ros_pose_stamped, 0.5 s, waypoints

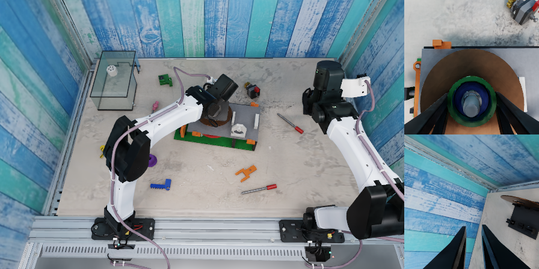R 401 -362 300, 78 -55 -31, -51 -27 -82, 18. L 386 9 137, 53 -9 -84, -15 -99 1, 51. Camera -177 29 949, 49 2 -87, 2 -100 -2
right_pose: {position: {x: 0.4010, y: -0.3615, z: 0.2998}, orientation: {x: -0.551, y: 0.593, z: -0.574, w: 0.122}}
right_gripper: {position: 0.0179}
left_pose: {position: {x: 0.3858, y: 0.0092, z: 0.1373}, orientation: {x: 0.957, y: -0.070, z: 0.281, w: 0.025}}
left_gripper: {position: 0.0506}

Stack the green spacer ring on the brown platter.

right_pose: {position: {x: 0.4336, y: -0.3773, z: 0.2406}, orientation: {x: -0.666, y: 0.469, z: -0.572, w: 0.096}}
right_gripper: {position: 0.0227}
left_pose: {position: {x: 0.3837, y: 0.0110, z: 0.1307}, orientation: {x: 0.956, y: -0.072, z: 0.283, w: 0.019}}
left_gripper: {position: 0.0766}
